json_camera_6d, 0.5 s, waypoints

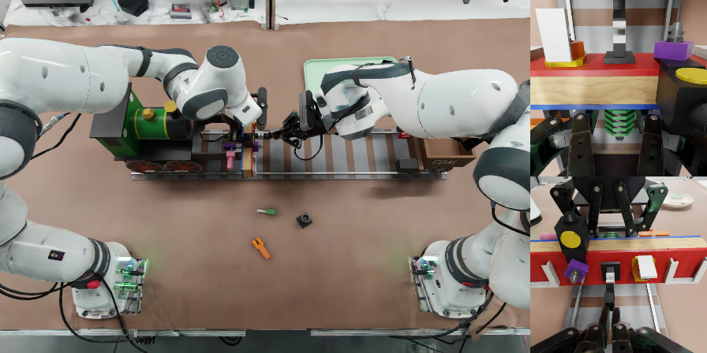R 39 -133 1011, -81 19 56, 1 -94 34, 4. L -86 -134 1004, 2 35 94, -1 94 -35, 40. Camera 1039, -1 -35 -94
{"right": {"position": [0.039, -0.133, 1.011], "rotation": [-0.592, -0.279, -0.756, 0.012, -0.941, 0.338], "gripper": 0.004}, "left": {"position": [-0.086, -0.134, 1.004], "rotation": [1.000, 0.000, -0.020, -0.008, 0.936, -0.352], "gripper": 0.040}}

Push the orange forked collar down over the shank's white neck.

{"right": {"position": [0.038, -0.132, 1.007], "rotation": [-0.581, -0.282, -0.764, 0.002, -0.939, 0.344], "gripper": 0.004}, "left": {"position": [-0.094, -0.141, 0.969], "rotation": [1.000, -0.019, 0.001, 0.018, 0.938, -0.345], "gripper": 0.040}}
